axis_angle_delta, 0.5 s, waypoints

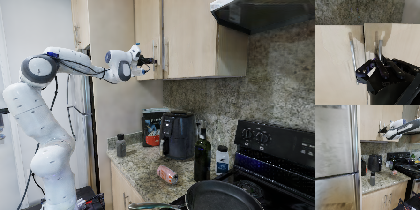R 621 146 703, 99 10 0, -10 99 -1, 14. Camera -46 -740 552, 61 78 -13, 79 -62 -2

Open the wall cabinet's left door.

position: -9.4 3.3 -0.1; rotation: 0.10 -0.02 -1.00 5.2; gripper: 0.0
